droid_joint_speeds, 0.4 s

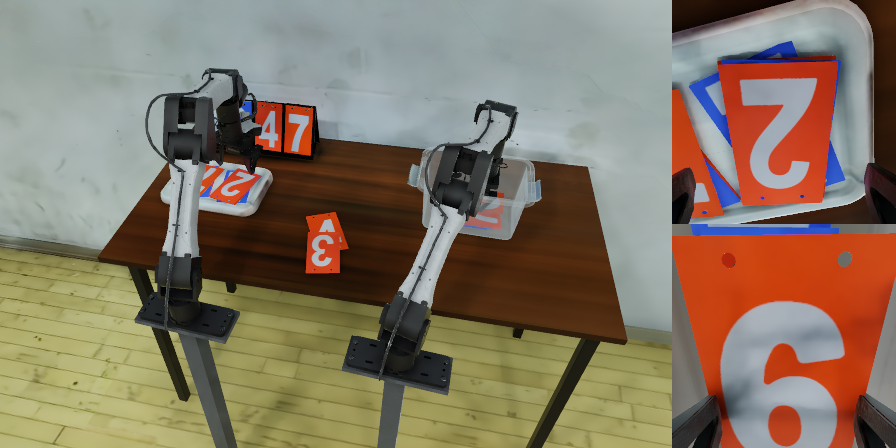R joints -13 147 144 -84 0 -105, 487 -346 67, 4 0 -100, 100 3 4, 74. L joints 8 133 121 -79 0 19, 443 293 81, -1 0 -100, -19 -98 1, 97. Camera -619 -273 943, 71 19 -68, 26 -97 0

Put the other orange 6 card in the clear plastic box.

[0.00, 0.03, -0.02, 0.02, 0.00, 0.00, 0.28, 0.00, 0.00, 0.00, 0.00, 0.00, 0.00, 0.01]
